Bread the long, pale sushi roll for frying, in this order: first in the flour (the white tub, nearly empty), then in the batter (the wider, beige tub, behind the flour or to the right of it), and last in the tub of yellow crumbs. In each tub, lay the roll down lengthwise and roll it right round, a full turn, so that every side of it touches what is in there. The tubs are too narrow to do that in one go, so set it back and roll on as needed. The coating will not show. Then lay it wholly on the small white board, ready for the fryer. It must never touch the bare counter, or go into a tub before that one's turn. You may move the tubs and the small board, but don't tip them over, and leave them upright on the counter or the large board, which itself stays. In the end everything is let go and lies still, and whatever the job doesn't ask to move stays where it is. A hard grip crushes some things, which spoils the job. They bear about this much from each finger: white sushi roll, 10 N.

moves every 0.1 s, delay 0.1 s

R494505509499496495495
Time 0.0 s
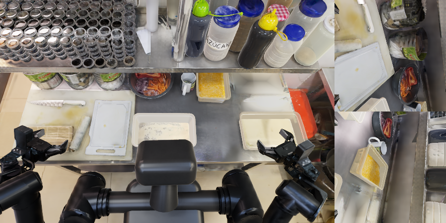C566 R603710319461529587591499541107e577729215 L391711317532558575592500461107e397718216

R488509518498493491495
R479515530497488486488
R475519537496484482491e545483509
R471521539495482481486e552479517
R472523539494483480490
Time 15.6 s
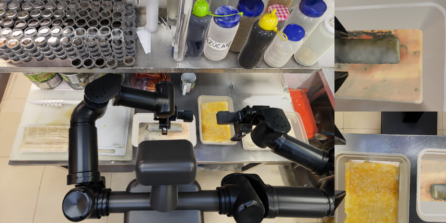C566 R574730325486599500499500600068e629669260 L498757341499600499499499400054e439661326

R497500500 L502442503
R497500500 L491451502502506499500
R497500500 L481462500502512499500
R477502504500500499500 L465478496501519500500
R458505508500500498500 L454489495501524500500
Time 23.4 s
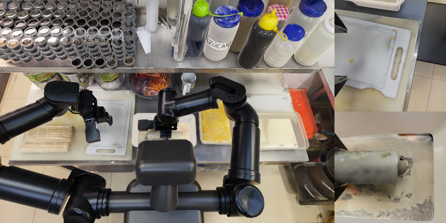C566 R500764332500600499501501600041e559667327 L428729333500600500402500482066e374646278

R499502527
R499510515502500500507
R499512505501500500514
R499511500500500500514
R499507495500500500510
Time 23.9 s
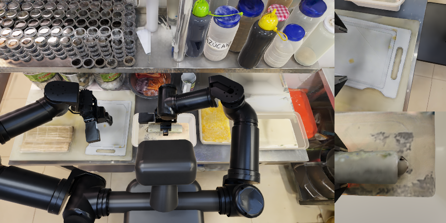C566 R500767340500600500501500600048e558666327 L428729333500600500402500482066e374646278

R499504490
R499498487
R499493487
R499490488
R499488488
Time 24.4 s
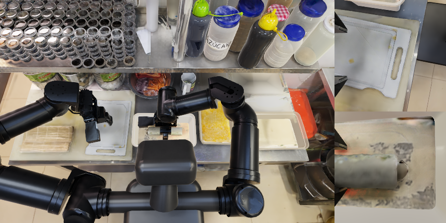C566 R499767335501600500501500600054e559668327 L428729333500600500402500482066e374646278

R500488489
R500489489
R500491490
R499493491
R499495492
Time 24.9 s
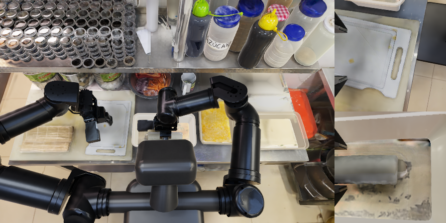C566 R499762329500600500501500600054e560666327 L428729333500600500402500482066e374646278

R500495492
R500504501
R500513510e497501500
R500517508500500500495e496503500
R500514505500500500495
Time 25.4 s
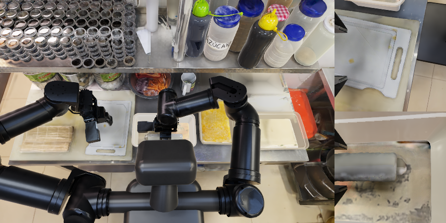C566 R499764329500600500501500600053e560667327 L428729333500600500402500482066e374646278

R499509501500500500494
R500505500500500500494
R499501500500500500494
R499499501500500500494
R499492504500500500494
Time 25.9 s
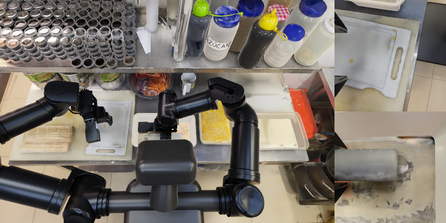C566 R499767329500600499501501600044e559668327 L428729333500600500402500482066e374646278

R499485508501500500494
R499487523
R499492534
R499501529
R498509516
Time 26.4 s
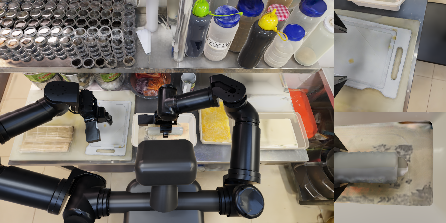C566 R500764338500600500501500600040e559665327 L428729333500600500402500482066e374646278

R499512505500500500514
R500512501500500500514
R499507500500500500510
R499503500e501507500
Re501505500
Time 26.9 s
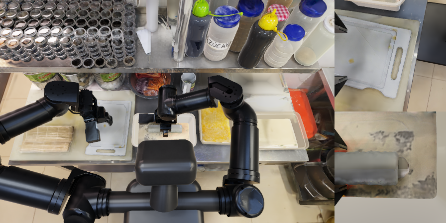C566 R500768340500600500501500600053e558667328 L428729333500600500402500482066e374646278

hold
hold
hold
R499500495
R498501490
R499497487
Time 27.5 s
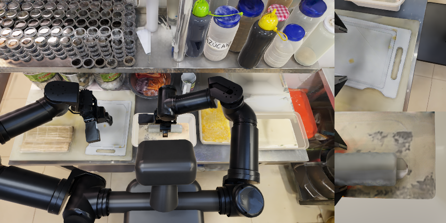C566 R499768340500600501501499600053e558668327 L428729333500600500402500482066e374646278

R500493487
R500490487
R500489488
R500489488
R500489489
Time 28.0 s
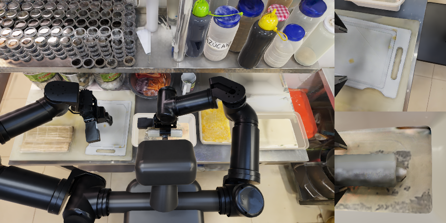C566 R499764333500600500501500600053e559668327 L428729333500600500402500482066e374646278

R500491489
R500493490
R500495491e499490500
R500495492e498490500
R501504502
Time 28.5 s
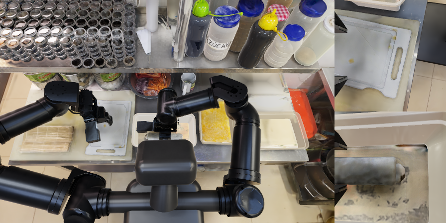C566 R499761327500600499502501600053e560666327 L428729333500600500402500482066e374646278

R500514509
R500517507499500500495
R500515502499500500495
R500510500500499500494
R500506499500499500494
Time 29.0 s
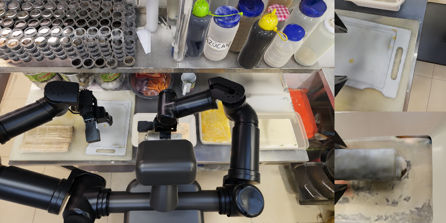C566 R499766330500600500501500600049e559668327 L428729333500600500402500482066e374646278

R500501500500500500494
R500499500500500500494
R500492504501500500494
R500485507501500500494
R499486521501500500495
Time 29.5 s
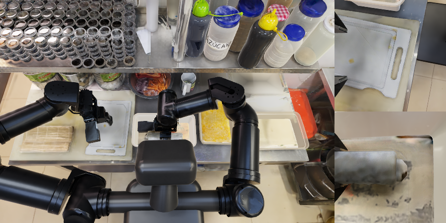C566 R499766330500600499501501600041e559668327 L428729333500600500402500482066e374646278

R499491533
R500502528
R499510515501500500507
R499513504500499499514
R500512500500500499514
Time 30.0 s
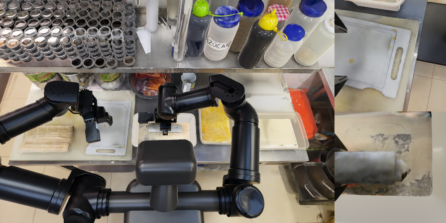C566 R499766340500600500501500600042e558665327 L428729333500600500402500482066e374646278

R499507494500500500510
R500504490
R500498487e505507500
R500493487e505504500
R499491485
